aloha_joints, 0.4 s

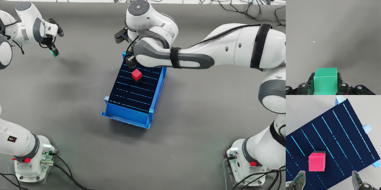R joints 40 17 17 -98 -8 114 17, 359 4 285, 4 -1 -100, 70 -72 3, 76. L joints -16 21 15 -127 -12 146 57, 551 511 78, 1 -3 -100, -75 -66 1, 35. Camera -188 -18 1174, 40 1 -92, 2 -100 0
[-0.281, 0.359, 0.266, -2.216, -0.217, 2.554, 1.003, 0.41, 0.704, 0.298, 0.304, -1.707, -0.137, 1.983, 0.302, 0.89]

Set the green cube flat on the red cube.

[-0.399, 0.221, 0.288, -2.328, -0.114, 2.530, 0.814, 0.01, 0.622, 0.156, 0.281, -1.877, -0.057, 2.004, 0.187, 0.89]
